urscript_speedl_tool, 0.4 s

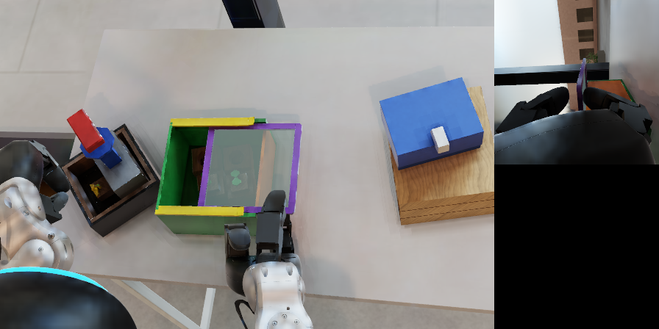R -144 782 325, 13 -10 99, -7 99 11, 16, tips -20 77 127, -19 97 121, -51 43 53. L -402 739 337, 21 97 8, -34 0 94, 0, tips 18 80 120, 12 81 120, 47 33 51. Camera 854, -20 88 42, 97 23 0

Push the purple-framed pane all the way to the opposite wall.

speedl(in_tool([0.113, -0.016, -0.043, 0.10, -0.06, -0.15]), a=5) # right
rq_move(187) # right
set_thumb([0.000, -0.003, 0.001]) # right
set_index([-0.001, 0.003, 0.001]) # right
set_middle([0.000, 0.000, 0.000]) # right
speedl(in_tool([-0.077, -0.077, 0.001, 0.07, 0.10, 0.60]), a=5) # left
rq_move(255) # left
set_thumb([0.000, 0.000, 0.000]) # left
set_index([0.000, 0.000, 0.000]) # left
set_middle([0.000, 0.000, 0.000]) # left
